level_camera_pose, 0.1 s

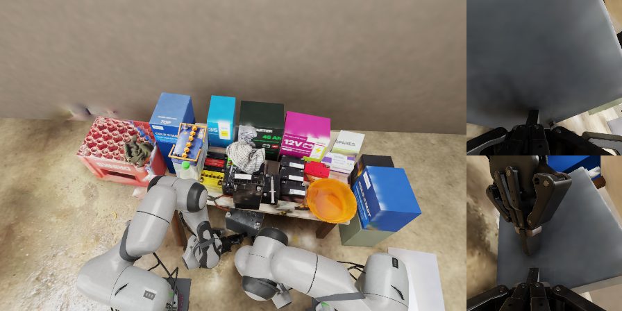R 95 1412 412, -35 24 91, 34 -87 36, 0. L 50 1410 431, 82 33 48, 52 -78 -35, 0. Camera 1490, -1 83 55, 100 1 0
R524853353465524591534413536000 L512853358582533548552422465000

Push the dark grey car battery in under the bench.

R529851360468520593535412531000 L515848365581528551550421464000
